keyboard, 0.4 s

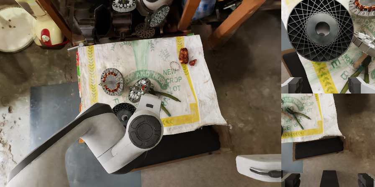R 305 427 -69, -2 100 2, 100 2 2, 78. L 15 631 29, 2 99 11, 25 -11 96, 63. Camera 753, 0 98 21, 100 0 0

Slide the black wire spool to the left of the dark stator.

L> a13 f21 w3 z2
